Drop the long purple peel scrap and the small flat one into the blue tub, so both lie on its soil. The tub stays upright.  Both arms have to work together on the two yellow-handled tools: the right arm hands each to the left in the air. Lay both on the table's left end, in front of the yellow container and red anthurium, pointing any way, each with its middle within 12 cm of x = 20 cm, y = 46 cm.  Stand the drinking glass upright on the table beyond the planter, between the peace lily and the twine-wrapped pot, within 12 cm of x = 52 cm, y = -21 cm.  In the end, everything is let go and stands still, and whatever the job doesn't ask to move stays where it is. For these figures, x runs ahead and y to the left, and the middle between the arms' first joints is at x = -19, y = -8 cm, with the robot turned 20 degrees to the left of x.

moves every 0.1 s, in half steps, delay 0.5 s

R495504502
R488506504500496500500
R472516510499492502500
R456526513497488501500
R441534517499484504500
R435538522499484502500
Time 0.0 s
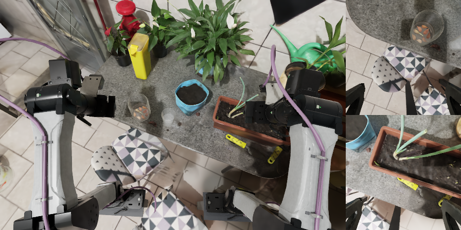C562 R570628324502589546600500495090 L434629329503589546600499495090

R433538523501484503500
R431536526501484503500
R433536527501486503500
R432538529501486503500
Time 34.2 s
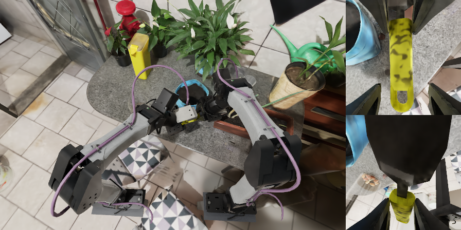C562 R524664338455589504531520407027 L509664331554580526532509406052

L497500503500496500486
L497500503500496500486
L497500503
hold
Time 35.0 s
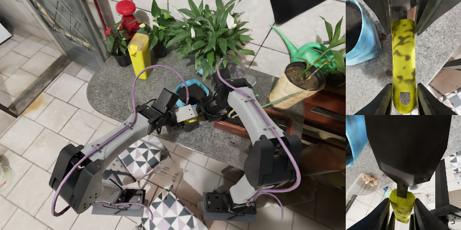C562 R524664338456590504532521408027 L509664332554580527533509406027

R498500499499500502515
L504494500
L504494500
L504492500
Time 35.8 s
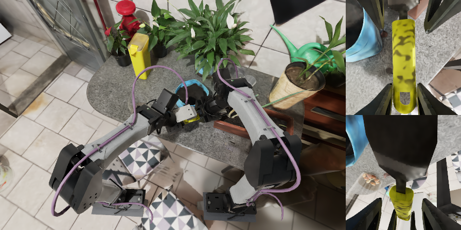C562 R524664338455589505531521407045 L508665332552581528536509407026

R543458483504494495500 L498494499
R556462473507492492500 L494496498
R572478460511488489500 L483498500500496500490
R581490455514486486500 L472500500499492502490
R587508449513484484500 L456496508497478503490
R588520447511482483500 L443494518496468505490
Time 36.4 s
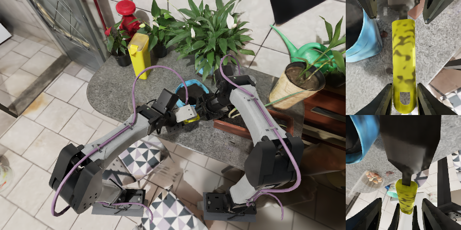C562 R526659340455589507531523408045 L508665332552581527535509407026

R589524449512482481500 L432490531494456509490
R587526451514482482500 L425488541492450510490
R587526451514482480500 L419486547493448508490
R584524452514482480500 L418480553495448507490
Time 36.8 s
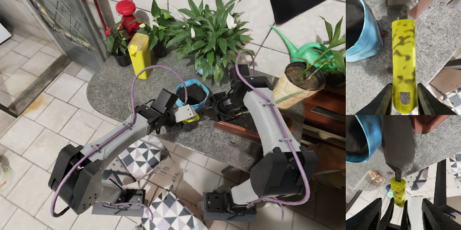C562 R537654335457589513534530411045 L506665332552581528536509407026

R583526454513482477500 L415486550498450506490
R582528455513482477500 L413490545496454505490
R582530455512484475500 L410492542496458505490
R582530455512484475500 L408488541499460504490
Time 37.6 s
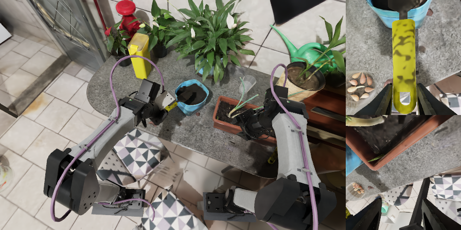C562 R563658321469592523545535418045 L483662344533585541571507430026

R579544463512488466500 L412484527504470500490
R581548465512488464500 L412482527505470498490
R579550469512490460500 L414482526505470498490
R580554472513492458500 L415482529508470497490
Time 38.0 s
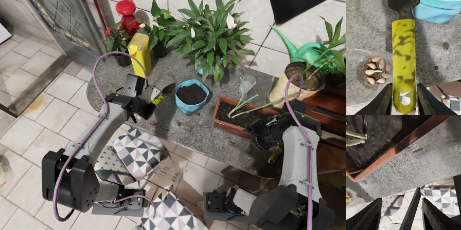C562 R576662314479593529551536422045 L469662349525586545582506444026

R582556479513494456500 L418488534508470497490
R585558482512496455500 L419494536508470497490
R585558487512496453500 L421500546509470495490
R584558490511498451500 L423506553509470495490
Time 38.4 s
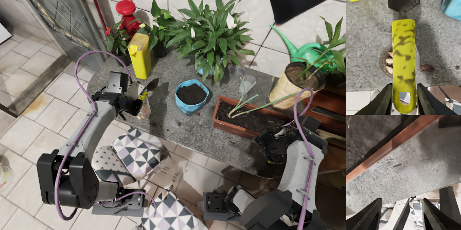C562 R587669307491594534556533424045 L454662352517586549590506457026

R583558492513500447500 L425514558509468495490
R583558497513500445500 L429518560509468495490
R580550500513502445500 L432524563510468496490
R578544503513504445500 L432528563510466497490
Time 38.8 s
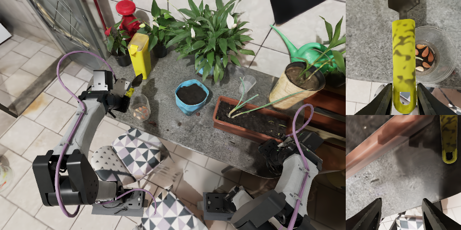C562 R596679302506592539561527425045 L440661356510585552596506472026

R567528505512504455500 L435536566509466499490
R556516505509504461500 L435540566509464499490
R545498507508502469500 L436544567510462502490
R533494504504502478500 L437548565510462502490
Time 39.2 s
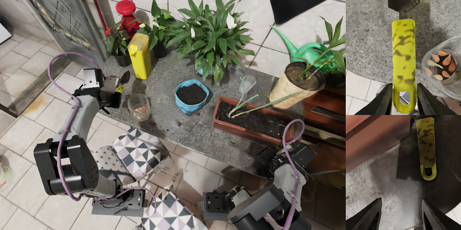C562 R604690299524587543564519426045 L429666362505585553599503486026

R522496500501502486500 L442550565512460503490
R515502495499502491500 L442552565512460503490
R509506493498502495500 L443554561512460503490
R507508492 L447554558511460504490
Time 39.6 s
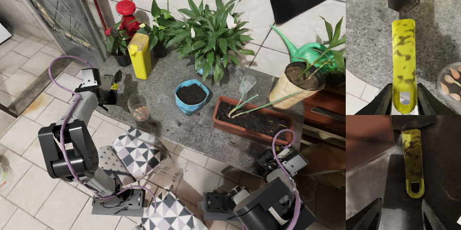C562 R610695300537580547566512426045 L422675369499585553600501500026

R503508493 L456534545511468504490
R500506494 L462530536511470504490
R501504496 L466524532509474504490
L468528532509476506490
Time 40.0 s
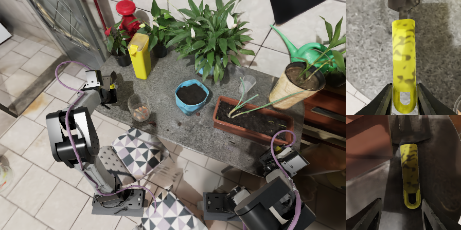C562 R612694301541578548567511426045 L416686377493584553599499515026

L473530526507478505490
L477528519507482505490
L478522517507484505490
L481518516507486505490
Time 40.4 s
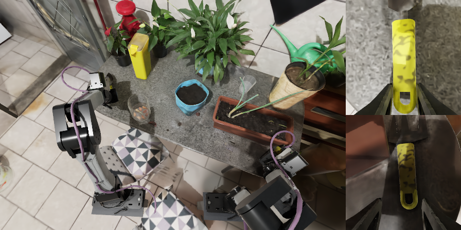C562 R612695300542578547566509426045 L413693381487583554596499526026

L482520512504488506490
L484522509502490505490
L484520507502492505490
L485518505502492505490
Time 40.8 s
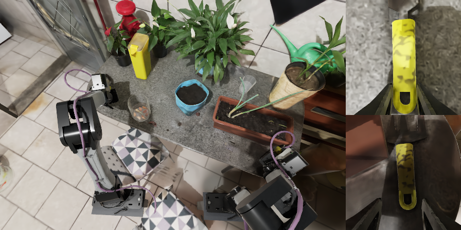C562 R612695300542578547566509426045 L411697383484583554595498532026

L485516505502492505490
L486516503500492504490
L487516501500492504490
L487514499500492504490
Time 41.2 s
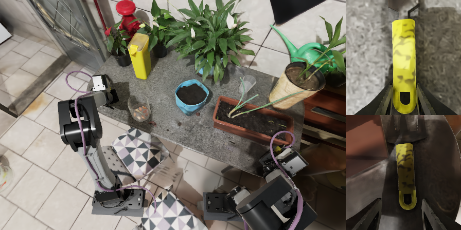C562 R612695300542578547566509426045 L410700384482582554594498534026

L487514499500492504490
L487514499500492504490
L490512498499494504490
L493510495
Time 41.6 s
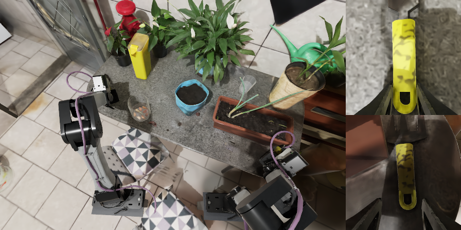C562 R612695300542578547566509426045 L410700384482582555594498534026

L496508494
L498506495
L500506496
L502506494
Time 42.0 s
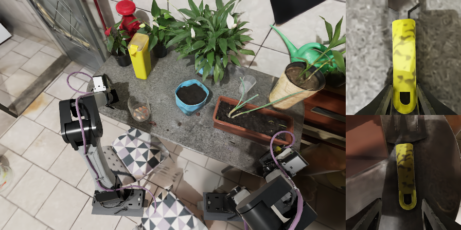C562 R612695300542578547566509426045 L409701385480581555593499536026

L502506494
L502506494
L502506494
L502506494
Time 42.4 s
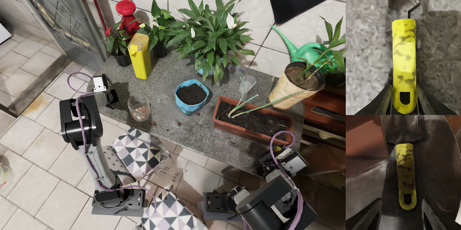C562 R612695300542578547566509426045 L408701385478581555593500537026

L502504494
L502504494
L502504494
L501504496
L503504497
L501504496
L501504496
L501504496
L503504497
L503504499
L501504498
R503502499501498498500 L501502498498500499521
R504506500 L501502498498500499521
R508512501501494498500 L502500501500500500516
R511516504502490494500 L500494504
R513518510503488493500 L500494504
R512518513506486491500 L500494504
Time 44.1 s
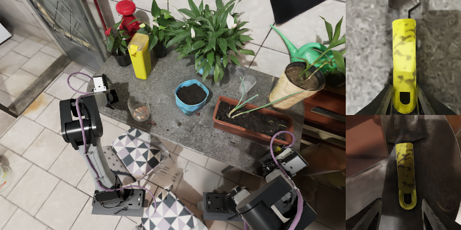C562 R612695300542578547566509425045 L408701384479581554593500537030

R511510515506486491500 L500496504
R511504515507488492500 L500496504
R509496514507488492500 L501490503
R506496513507490494500 L502484501
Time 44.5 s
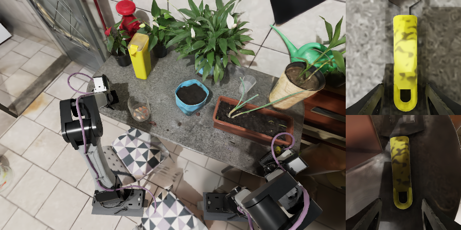C562 R613699298540580545566508426045 L408702384479582553593500537046

R504494512505492493500 L503462497
R502494512504494495500 L506444491
R500494511504494495500 L506442491
R501496509503494497466 L504428495506502500500
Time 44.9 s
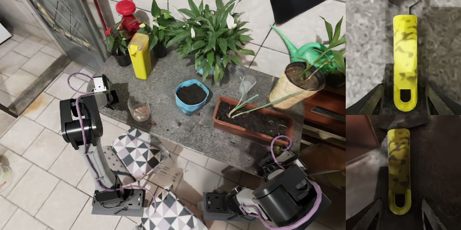C562 R614702299539580547569508428045 L408702384479582553593500537046

R501496509503494497466 L504424500510502502500
R499496508503496497482 L504424500510502502500
R498496506503498499487 L504428501510500502500
R499496504503498499487 L504438501510500502500
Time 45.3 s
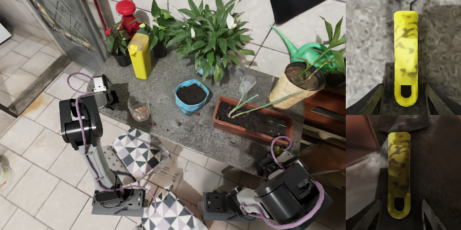C562 R614702299539579548570508429045 L409701382479584550593501537046

R501496503503500499488 L503446503508500501500
R501498503 L505446504510500502500
R501498503 L504444506510500502500
L503438508512500503500
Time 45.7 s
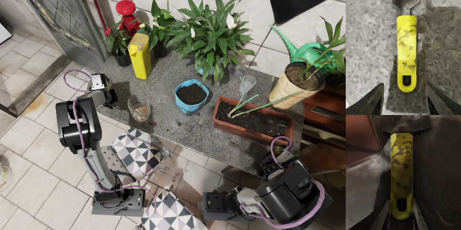C562 R614702300539578549571508430025 L409695380479584551593501537046

L503438508512502503500
L502442512512502503500
L502448512512502503500
L501452513512500503500
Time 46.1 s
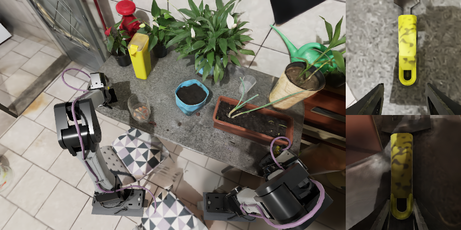C562 R614702300539578549572508431025 L410693379479584549593501537046

L500450515514500503500
L500450517514500503500
L500450517514500503500
L500456515514502503500
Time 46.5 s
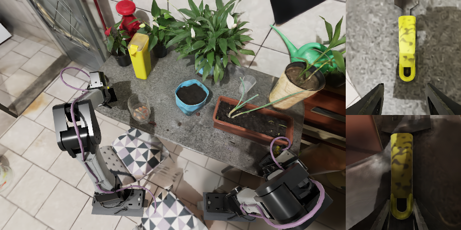C562 R614702300539577550572508431025 L410692378480585549593501537046

L499470513510500502500
L498486510
L500498506
L500502504
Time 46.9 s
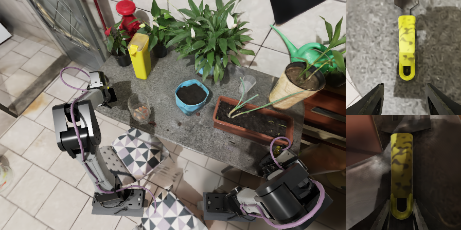C562 R614702300540577550572508431025 L410689379479584550593501537046

L500502504
hold
hold
hold
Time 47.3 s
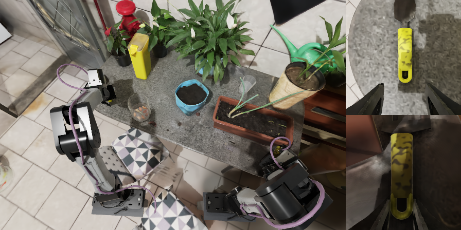C562 R614702300540577550572508431025 L410685380479582554593500537046

hold
hold
hold
hold
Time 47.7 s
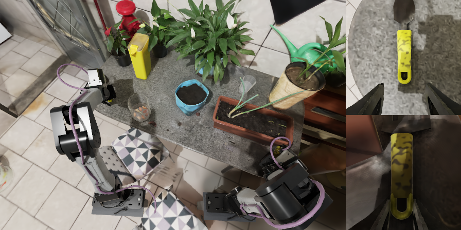C562 R614702300540577550571508431025 L410685380479581554593500537046

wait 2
L501504498
L499504497
L501504498
L501504498
R503494499 L506494500498504499500
R504488495 L513484501496508500500
R513472490 L530462501492518499500
R521458485498500499490 L546444499488526497500
R523456490 L542454493488524497500
R527450485498500499490 L553446485486532499500
R529448477496500505490 L565440477482538497500
R537434472494500504490 L572432477484544498500
R540422475495498502490 L572430477488548497500
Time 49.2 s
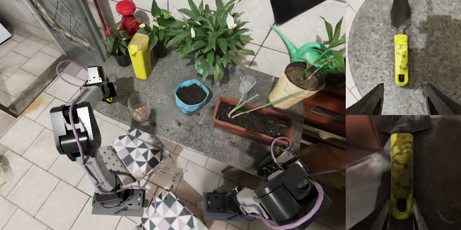C562 R615700298540578548570508429025 L413680383481582555594500533046

R524436484497496503490 L555450470488540497500
R511436489496494505490 L546462465491538496500
R504430495497492507490 L544466466493538495500
R509416499499490504490 L547462469495540496500
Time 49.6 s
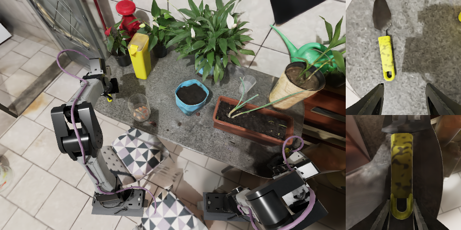C562 R622692295543578546567507426025 L421673384490585552598500518046

R509404506502490501490 L546458471498540495500
R498404510502488501490 L545456473502540494500
R488404514503486503490 L542458470503542493500
R485430511503488503490 L532462474503532493500
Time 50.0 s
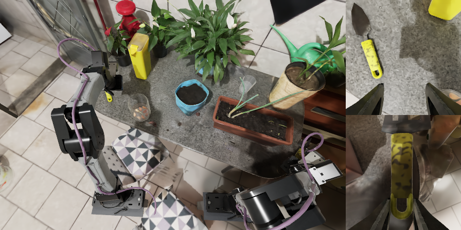C562 R628683293543579544567506426025 L428669382501587549600499500046

R480428513503488503490 L533466472503532493500
R474424517503486503490 L531466471506534491500
R474404522504484500490 L532462468506538491500
R479418520505486498490 L526464472506530491500
